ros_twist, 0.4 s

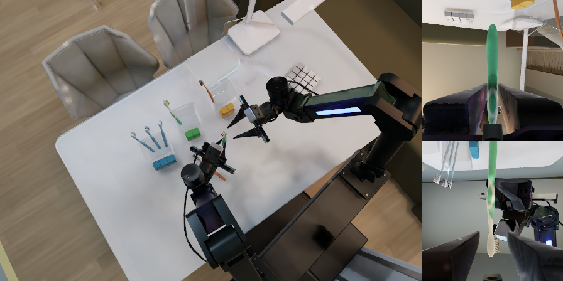R 379 -9 287, 23 94 -24, -97 24 1, 36. L 383 27 213, 30 -93 -23, 95 31 -3, 12. Camera 285 172 1032, 16 -14 -98, -67 -74 0

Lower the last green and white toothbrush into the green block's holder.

right_twist: {linear: {x: 0.002, y: 0.001, z: 0.002}, angular: {x: 0.00, y: -0.01, z: -0.01}}
right_gripper: {position: 0.036}
left_twist: {linear: {x: 0.000, y: 0.000, z: 0.001}, angular: {x: 0.00, y: 0.00, z: 0.00}}
left_gripper: {position: 0.000}
